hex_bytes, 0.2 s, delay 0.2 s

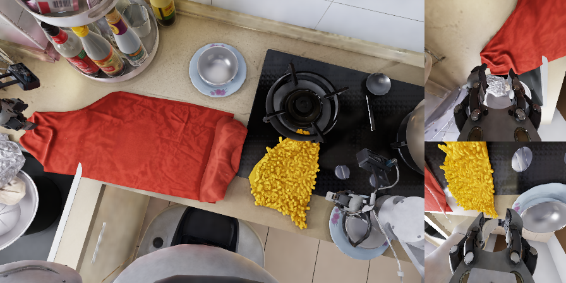R 311 697 -33, -20 97 15, 91 24 -34, 45. L -498 711 175, 3 100 3, 74 -1 -67, 43. Camera 807, 0 99 16, 100 0 0

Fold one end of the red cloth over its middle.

7FC7D18667877D17CE9E07D078E8407FF7EC816A2D
